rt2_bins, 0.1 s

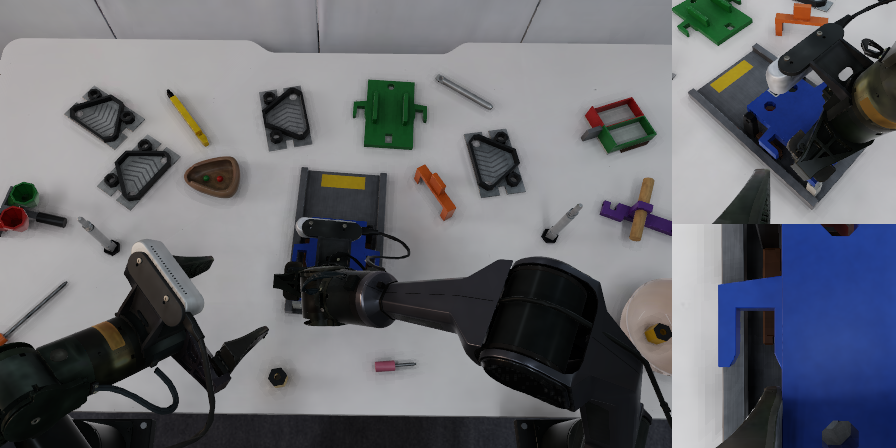R 240 1 48, 35 -3 -94, -9 -100 0, 88. L 157 120 259, 50 -63 -59, -77 -63 2, 99. Camera -1 1 858, 38 0 -92, -1 -100 0

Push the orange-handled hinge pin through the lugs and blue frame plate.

0 128 128 128 128 128 128 135 128 128 128 128 128 128 0
